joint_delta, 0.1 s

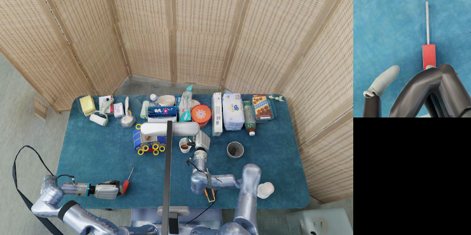R joints 61 -101 50 -112 0 100 -41, 465 -59 198, 43 75 -50, 87 -50 -1, 8, tips -7 96 110, -23 112 141, -32 79 99, -43 85 79, -59 88 69. L joints -32 -71 15 -44 152 99 44, 241 307 79, 40 -9 -91, -38 -92 -8, 38, tips 15 91 123, 34 129 144, 27 81 76, 46 85 70, 60 86 57. Camera 16 -24 1303, 45 2 -89, 3 -100 -1

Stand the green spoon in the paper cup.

R481483466528470469520492t500500500i500500500 L500500500500500500500507t500500500i500499500
